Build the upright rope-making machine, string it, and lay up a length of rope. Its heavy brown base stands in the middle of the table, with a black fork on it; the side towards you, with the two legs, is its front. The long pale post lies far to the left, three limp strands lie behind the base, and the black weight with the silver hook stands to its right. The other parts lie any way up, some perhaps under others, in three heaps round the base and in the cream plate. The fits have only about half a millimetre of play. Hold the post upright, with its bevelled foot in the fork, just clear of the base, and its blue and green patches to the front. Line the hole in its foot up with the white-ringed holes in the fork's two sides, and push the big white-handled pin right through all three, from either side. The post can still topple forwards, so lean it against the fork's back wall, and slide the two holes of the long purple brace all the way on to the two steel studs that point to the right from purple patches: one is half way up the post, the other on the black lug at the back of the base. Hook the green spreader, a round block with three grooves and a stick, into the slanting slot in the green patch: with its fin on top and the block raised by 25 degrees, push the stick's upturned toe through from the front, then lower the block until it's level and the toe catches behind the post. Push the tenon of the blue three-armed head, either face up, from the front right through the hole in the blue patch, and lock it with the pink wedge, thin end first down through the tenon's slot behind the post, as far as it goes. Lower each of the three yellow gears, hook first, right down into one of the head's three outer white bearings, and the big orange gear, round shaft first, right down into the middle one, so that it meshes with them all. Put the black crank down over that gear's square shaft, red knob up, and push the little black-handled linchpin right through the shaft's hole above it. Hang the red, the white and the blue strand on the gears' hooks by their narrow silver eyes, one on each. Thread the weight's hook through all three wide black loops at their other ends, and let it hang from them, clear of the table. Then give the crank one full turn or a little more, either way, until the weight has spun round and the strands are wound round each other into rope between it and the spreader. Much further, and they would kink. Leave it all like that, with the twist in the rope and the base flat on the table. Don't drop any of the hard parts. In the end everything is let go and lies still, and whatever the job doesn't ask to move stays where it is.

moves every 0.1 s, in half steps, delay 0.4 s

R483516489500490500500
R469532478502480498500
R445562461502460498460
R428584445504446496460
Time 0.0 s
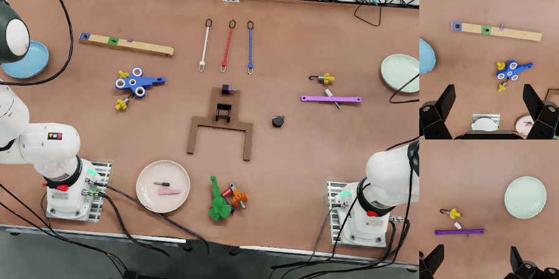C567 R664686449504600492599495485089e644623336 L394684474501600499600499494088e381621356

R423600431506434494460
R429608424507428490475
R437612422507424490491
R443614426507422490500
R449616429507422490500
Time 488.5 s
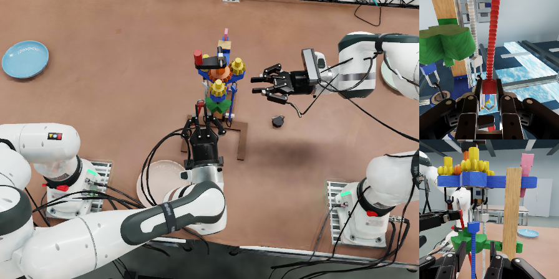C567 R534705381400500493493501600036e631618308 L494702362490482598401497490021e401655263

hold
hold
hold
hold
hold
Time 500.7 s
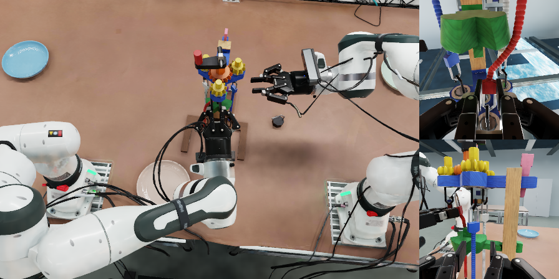C567 R534705381400500493493501600036e631618308 L505698365495479598400497494021e407657264

L497506490
L497506492
L498506494
L500506496
L500504500
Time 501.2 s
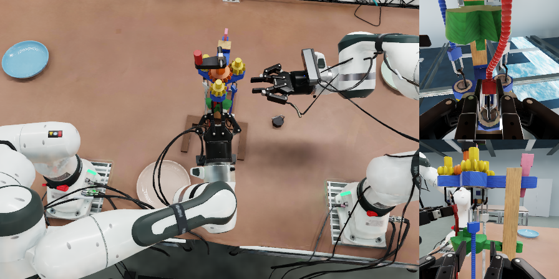C567 R534705381400500493493501600036e631618308 L505697362496478597400497495021e406658263

L502504504
L502502504
hold
hold
hold
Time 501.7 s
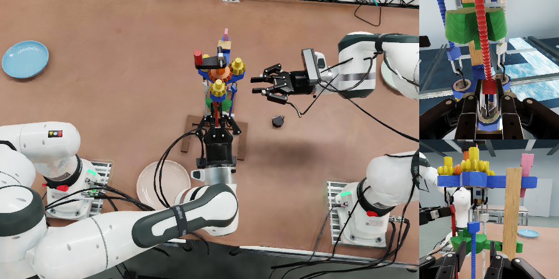C567 R534705381400500493493501600036e631618308 L505698361494479598400497493021e406658263

hold
hold
hold
hold
hold
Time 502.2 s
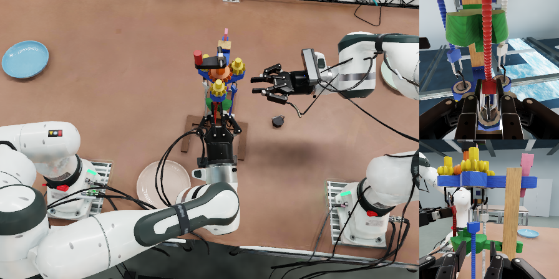C567 R534705381400500493493501600036e631618308 L505698362493480598400497492021e407658264

hold
hold
hold
hold
hold
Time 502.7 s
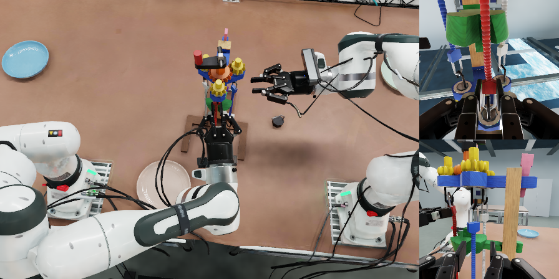C567 R534705381400500493493501600036e631618308 L505698362493480598400497492021e407658264

hold
hold
hold
hold
hold
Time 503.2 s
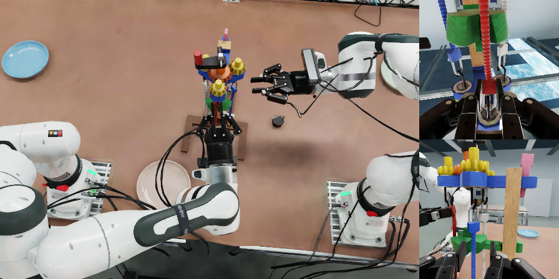C567 R534705381400500493493501600036e631618308 L505698361493480598400497492021e407658264

hold
hold
hold
hold
hold
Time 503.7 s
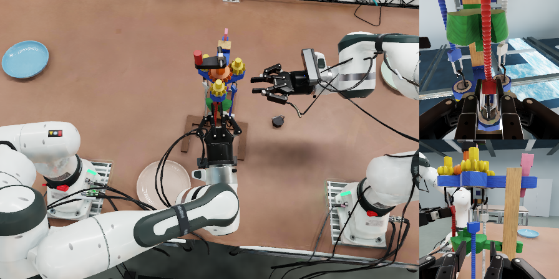C567 R534705381400500493493501600036e631618308 L505698361493479598400497492021e407658264

hold
hold
hold
hold
hold
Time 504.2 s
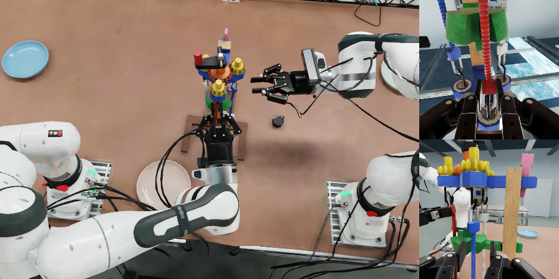C567 R534705381400500492493501600036e631618308 L505698361493479597400497492021e407658263

hold
hold
hold
L498508502
L498514504
